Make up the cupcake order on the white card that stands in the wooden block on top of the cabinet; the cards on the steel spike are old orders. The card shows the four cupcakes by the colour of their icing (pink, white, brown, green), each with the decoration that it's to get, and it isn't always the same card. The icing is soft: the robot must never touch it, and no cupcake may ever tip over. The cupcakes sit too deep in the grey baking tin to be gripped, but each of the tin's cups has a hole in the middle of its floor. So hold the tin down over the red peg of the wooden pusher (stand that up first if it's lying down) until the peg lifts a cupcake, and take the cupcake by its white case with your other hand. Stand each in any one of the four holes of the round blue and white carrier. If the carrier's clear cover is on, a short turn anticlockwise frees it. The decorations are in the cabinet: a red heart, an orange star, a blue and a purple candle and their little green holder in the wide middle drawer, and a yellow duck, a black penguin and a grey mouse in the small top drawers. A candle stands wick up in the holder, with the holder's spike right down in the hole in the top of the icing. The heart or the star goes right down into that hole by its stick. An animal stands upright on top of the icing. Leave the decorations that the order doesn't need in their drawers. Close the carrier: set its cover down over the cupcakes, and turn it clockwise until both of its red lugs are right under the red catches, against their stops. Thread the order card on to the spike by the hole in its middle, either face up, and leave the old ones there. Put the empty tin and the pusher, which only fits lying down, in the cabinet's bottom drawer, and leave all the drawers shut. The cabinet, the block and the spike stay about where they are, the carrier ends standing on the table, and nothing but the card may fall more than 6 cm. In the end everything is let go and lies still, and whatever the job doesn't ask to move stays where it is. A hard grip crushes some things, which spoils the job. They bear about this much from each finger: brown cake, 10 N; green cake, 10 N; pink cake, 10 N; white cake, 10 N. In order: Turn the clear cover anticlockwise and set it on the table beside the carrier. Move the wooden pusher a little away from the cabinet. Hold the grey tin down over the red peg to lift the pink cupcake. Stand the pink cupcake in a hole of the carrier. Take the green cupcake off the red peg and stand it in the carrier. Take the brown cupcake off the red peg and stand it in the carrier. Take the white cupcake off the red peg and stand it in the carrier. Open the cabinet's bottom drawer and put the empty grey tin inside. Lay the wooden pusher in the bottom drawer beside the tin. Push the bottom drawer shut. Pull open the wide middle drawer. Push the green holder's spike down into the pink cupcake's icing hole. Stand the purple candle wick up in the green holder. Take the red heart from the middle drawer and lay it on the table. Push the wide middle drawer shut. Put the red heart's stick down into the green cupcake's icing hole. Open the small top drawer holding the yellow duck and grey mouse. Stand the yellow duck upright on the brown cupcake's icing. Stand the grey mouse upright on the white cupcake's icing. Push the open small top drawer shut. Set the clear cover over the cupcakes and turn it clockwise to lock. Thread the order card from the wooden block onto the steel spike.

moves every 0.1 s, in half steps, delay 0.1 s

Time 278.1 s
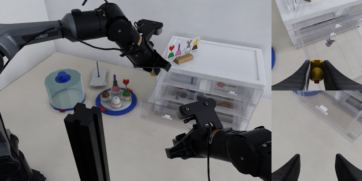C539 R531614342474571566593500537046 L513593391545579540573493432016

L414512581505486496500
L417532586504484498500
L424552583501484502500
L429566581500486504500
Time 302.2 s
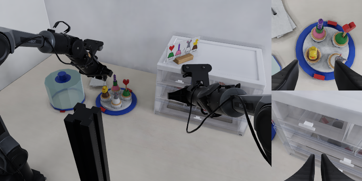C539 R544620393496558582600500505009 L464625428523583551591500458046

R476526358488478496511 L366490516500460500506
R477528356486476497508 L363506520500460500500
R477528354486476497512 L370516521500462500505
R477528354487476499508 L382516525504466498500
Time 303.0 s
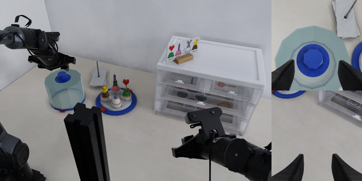C539 R538625348480567572596500528038 L427621435503581558600500495056

R490526402490488496506 L498516501
R494522427490490497500 L502516499
R498516458494496500500 L502516499
R499512477 L502516499
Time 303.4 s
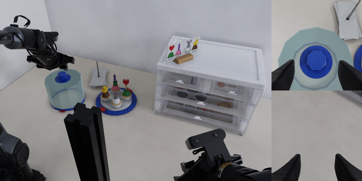C539 R537627333476570568594499535045 L426621435502581559600500496056

R497510488 L502512499
R498508490 L500508500
R498508490
R498508490
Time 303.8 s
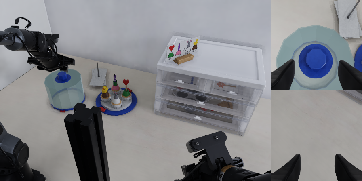C539 R537627332475570567594499535045 L426623435503581558600500496056

R500508494
R498506496
hold
hold
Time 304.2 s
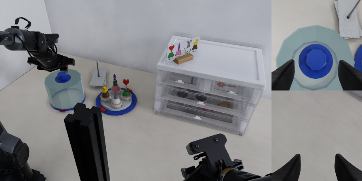C539 R536629331475571566593500536045 L426623435503581558600500496056

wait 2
L500516506
L501530513
L502532514
L501530513
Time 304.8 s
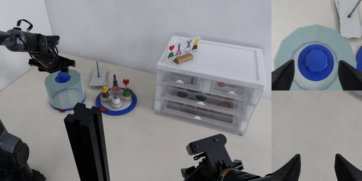C539 R536629331475571566594500535045 L426626436503582558600500496056

L501524513
L500520511500502500500
L499516509
L499514509
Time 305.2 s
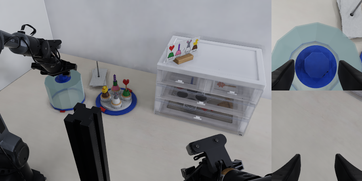C539 R536629331475571566593500536045 L426631438503582557600500495056

L501514508503502501495
L501514508503502501495
L501512508
L502508506
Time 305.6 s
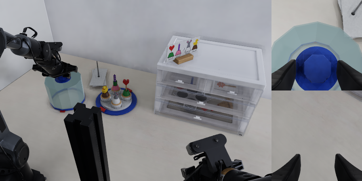C539 R536629331475571566593500536045 L426633439503582558600500494052

hold
hold
hold
hold
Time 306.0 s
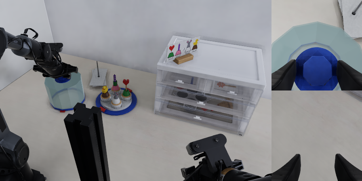C539 R536629331475571566593500536045 L426634440503582558600500494052

L500498500500500500463
L500498500500500500463
L500498500500500500477
L500498500500500500483
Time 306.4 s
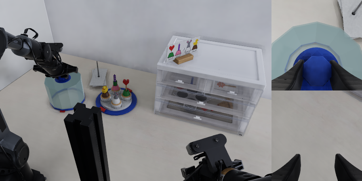C539 R536629331475571566593500536045 L426634440503582558600500494032

L500500500500500500483
L500500500500500500483
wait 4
L508470499
L515442500
L535416501500502500490
L556390509506504500490
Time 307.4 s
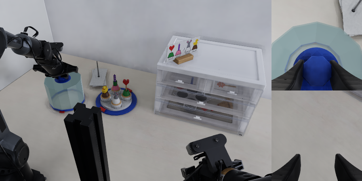C539 R536629331475571566593500536045 L427633438503584554600500494032

L577372520510508498490
L591368521512508497490
L599374515512508497490
L602380512510508498490
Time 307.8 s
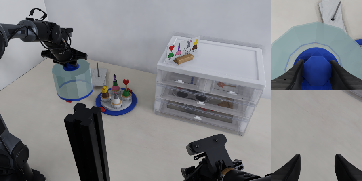C539 R536629331475571566593500536045 L439618440505584554599500490032

L596400508510508498490
L590422504510506498490
L581442501507506497490
L582456499506506498490
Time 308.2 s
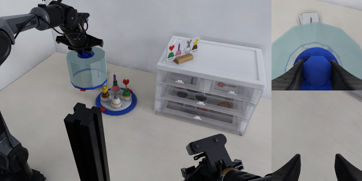C539 R536629331475571566593500536045 L455606440508583555599501484032

L580460500507506497490
L575462499510506498490
L555464503509504496490
L545466503509504496490
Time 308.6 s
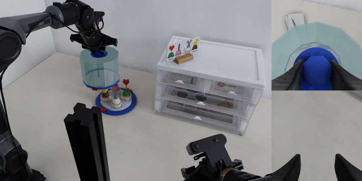C539 R536629331475571566593500536045 L468605439510584554598501481032

L538468504509502496490
L538468502509502496490
L533468502509502496490
L529468501509502496490
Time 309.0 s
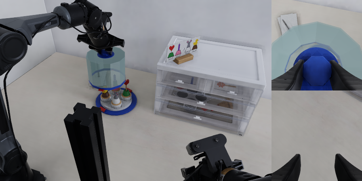C539 R536629331475571566593500536045 L473605438511584554598501479032

L519466505509500496490
L517468504509500496490
L519470503509500496490
L520472502509502496490
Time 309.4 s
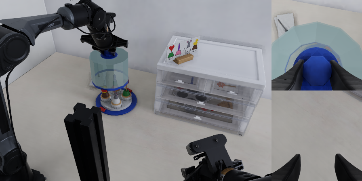C539 R536629331475571566593500536045 L476606438511584554598501479032

L519472503509500496490
L516472502509500496490
L510468504509500496490
L509468505509500496490
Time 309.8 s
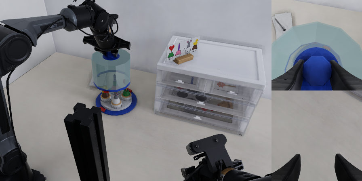C539 R536629331475571566593500536045 L478607437510584554598502478032

L507468506509500496490
L507468506508500494490
L507468506508500494490
L505468507509502496490
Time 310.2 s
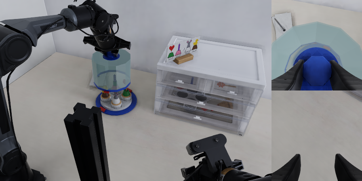C539 R536629331475571566593500536045 L478606437510584554598502479032

L505470507509502496490
L504474505507502497490
L504480505505500496490
L503488503
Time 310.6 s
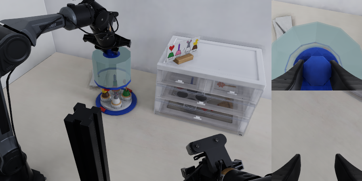C539 R536629331475571566593500536045 L478604437511582556598501478032

L503494501
hold
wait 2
L502512499
L504526498
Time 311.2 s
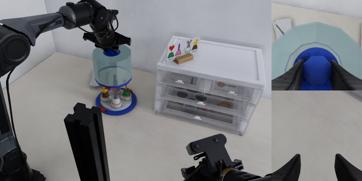C539 R536629331475571566593500536045 L479603438512581557598501478032

L504542498
L501554497
L500564496
L501566497
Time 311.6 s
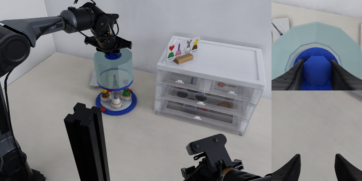C539 R536629331475571566593500536045 L480607438513580558598499479032

L501556497
L499552498
L499550498
L497548499
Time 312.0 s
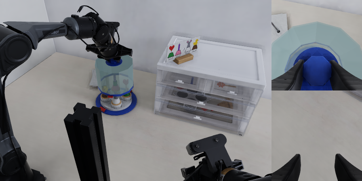C539 R536629331475571566593500536045 L480613438513580558598499479032

L497544497495502504490
L497540497496502506490
L497538497
L497538497
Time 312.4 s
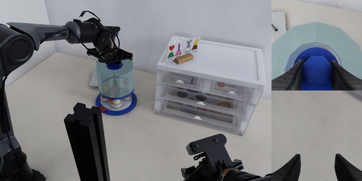C539 R536629331475571566593500536045 L480617438514580558598499478032

L496536495
L496534495
L494532496
L494528496
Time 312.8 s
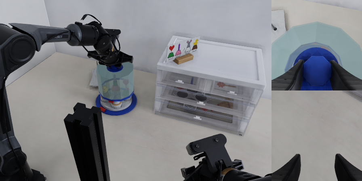C539 R536629331475571566593500536045 L480620438513580558598500478032

L494524496
L494522496
L494522496
L494520496
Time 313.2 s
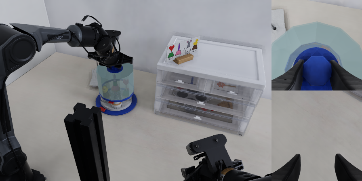C539 R536629331475571566593500536045 L480621438513580558598500478032

L497512497
L497504499
hold
hold
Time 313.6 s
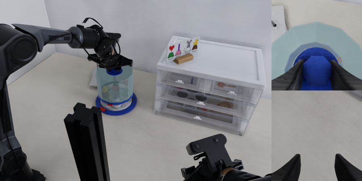C539 R536629331475571566593500536045 L480623437512581557598501478032

L500502500
L500506500
L499512498
L499516498
L502518499
L502520499
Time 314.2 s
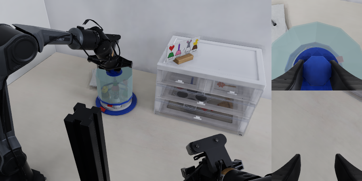C539 R536629331475571566593500536045 L480625437512581557598501478032

L502514499
L502514499
L503514501
L503514501
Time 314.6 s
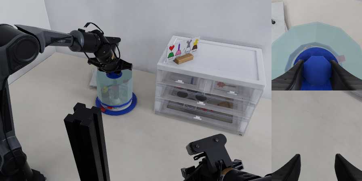C539 R536629331475571566593500536045 L480627437512581557598501478032

L502516499
L502516499
L502514499
L502514499
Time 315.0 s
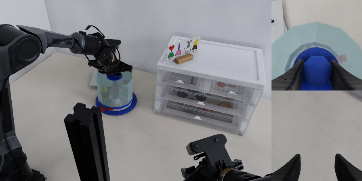C539 R536629331475571566593500536045 L480629437512581557598501478032

L502516499
L502512499
L502512499
L501514497
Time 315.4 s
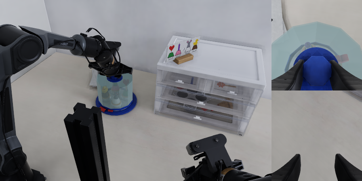C539 R536629331475571566593500536045 L480631437512581557598501478032

L502512499
L501510497
L501506497
L499506498
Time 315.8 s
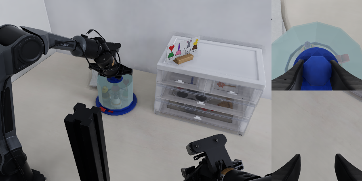C539 R536629331475570566593500536045 L480632437512581557598501478032

L499506498
L499506498
L499506498
L499506498
L499506498
L500500500
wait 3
L500500500500510500490
L503500501500522500490
L502500499500532500490
L500500500501536502490
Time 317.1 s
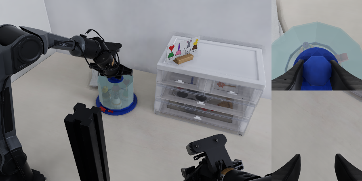C539 R536629331475570566593500536045 L481632437516581556596501472032

L500500500503536501490
L499500498503536501490
L497500499503536503490
L497500499502536504490
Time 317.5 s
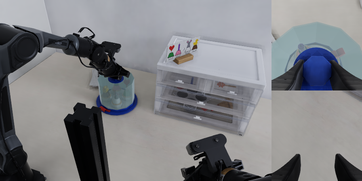C539 R536629331475570566593500536045 L481633437527581552588500453032

L497500499502536504490
L497500499502536504490
L497500497501534502490
L497500497499532503490
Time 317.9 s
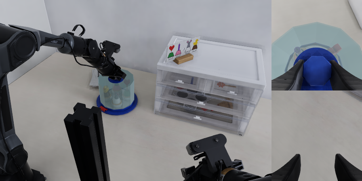C539 R536629331475570566593500536045 L481632437537580547578501437032

L497500497499526503490
L499500498499520503490
L499500498498512501490
L500500500498508501490
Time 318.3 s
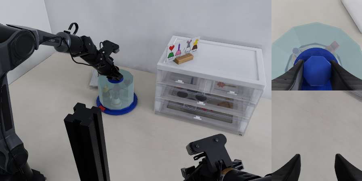C539 R536629331475570566593500536045 L481632437542580542570501429032

L499500498498506501490
hold
hold
hold
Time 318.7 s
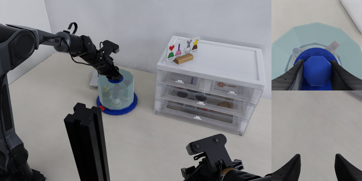C539 R536629331475570566593500536045 L481632437542581541569501427032

hold
hold
hold
hold
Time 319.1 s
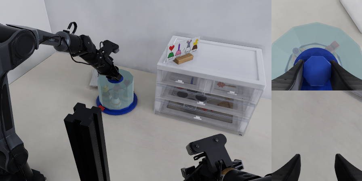C539 R536629331475570566593500536045 L481632437543581541568501427032

L500500500500500500526
L500500500500500500526
L502500499500500500518
hold
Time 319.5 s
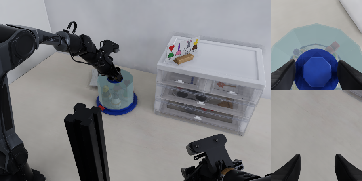C539 R536629331475570566593500536045 L481632437543581541567502426055

hold
hold
hold
hold
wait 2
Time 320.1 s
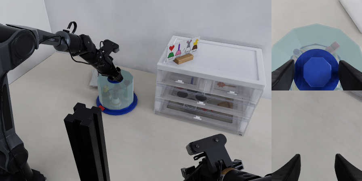C539 R536629331475570566593500536045 L481632437543581541567502426056

hold
L496472491
L493440483502502499500
L511414474510502494500
